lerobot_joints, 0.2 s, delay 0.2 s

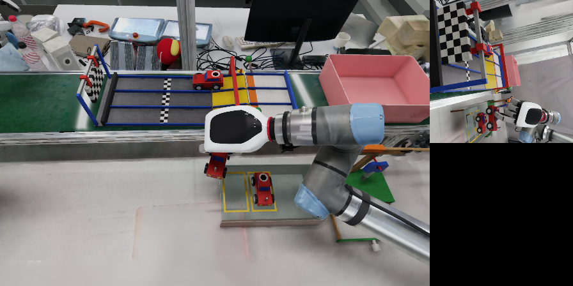R joints 45 -63 103 -23 115 -312, 507 -95 245, 0 0 -100, 29 96 0, 38, tips -20 112 195, -18 165 196, -17 126 121, -38 126 106, -58 118 91. L joints -73 -110 -99 8 89 16, 772 412 476, 5 -99 15, 100 5 0, 54, tips 6 101 198, 2 169 198, 8 123 121, 30 123 107, 51 116 93. Camera 183 -26 823, 52 -8 -85, -7 -100 5
{"right_j1.pos": 45.1, "right_j2.pos": -62.6, "right_j3.pos": 103.0, "right_j4.pos": -23.2, "right_j5.pos": 114.7, "right_j6.pos": -312.4, "right_grip.pos": 39, "right_thumb_x.pos": -20.0, "right_thumb_y.pos": 112.1, "right_thumb_z.pos": 195.3, "right_index_x.pos": -18.2, "right_index_y.pos": 164.6, "right_index_z.pos": 196.5, "right_middle_x.pos": -16.7, "right_middle_y.pos": 126.0, "right_middle_z.pos": 121.3, "right_ring_x.pos": -38.1, "right_ring_y.pos": 125.6, "right_ring_z.pos": 106.4, "right_little_x.pos": -58.3, "right_little_y.pos": 118.4, "right_little_z.pos": 90.7, "left_j1.pos": -73.2, "left_j2.pos": -109.7, "left_j3.pos": -99.3, "left_j4.pos": 8.3, "left_j5.pos": 89.2, "left_j6.pos": 16.0, "left_grip.pos": 57, "left_thumb_x.pos": 6.1, "left_thumb_y.pos": 101.2, "left_thumb_z.pos": 197.7, "left_index_x.pos": 2.3, "left_index_y.pos": 169.4, "left_index_z.pos": 198.4, "left_middle_x.pos": 7.5, "left_middle_y.pos": 123.5, "left_middle_z.pos": 120.7, "left_ring_x.pos": 29.9, "left_ring_y.pos": 123.1, "left_ring_z.pos": 107.2, "left_little_x.pos": 51.0, "left_little_y.pos": 116.0, "left_little_z.pos": 92.8}

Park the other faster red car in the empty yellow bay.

{"right_j1.pos": 45.3, "right_j2.pos": -67.7, "right_j3.pos": 91.9, "right_j4.pos": -1.4, "right_j5.pos": 127.4, "right_j6.pos": -316.6, "right_grip.pos": 0, "right_thumb_x.pos": -20.0, "right_thumb_y.pos": 112.0, "right_thumb_z.pos": 195.4, "right_index_x.pos": -18.2, "right_index_y.pos": 164.5, "right_index_z.pos": 196.4, "right_middle_x.pos": -16.6, "right_middle_y.pos": 126.1, "right_middle_z.pos": 121.2, "right_ring_x.pos": -38.1, "right_ring_y.pos": 125.6, "right_ring_z.pos": 106.3, "right_little_x.pos": -58.3, "right_little_y.pos": 118.4, "right_little_z.pos": 90.7, "left_j1.pos": -73.2, "left_j2.pos": -109.7, "left_j3.pos": -99.3, "left_j4.pos": 8.3, "left_j5.pos": 89.2, "left_j6.pos": 16.0, "left_grip.pos": 61, "left_thumb_x.pos": 6.2, "left_thumb_y.pos": 101.9, "left_thumb_z.pos": 197.4, "left_index_x.pos": 2.4, "left_index_y.pos": 169.0, "left_index_z.pos": 198.3, "left_middle_x.pos": 7.5, "left_middle_y.pos": 123.5, "left_middle_z.pos": 120.7, "left_ring_x.pos": 29.8, "left_ring_y.pos": 123.1, "left_ring_z.pos": 107.1, "left_little_x.pos": 51.0, "left_little_y.pos": 116.0, "left_little_z.pos": 92.8}
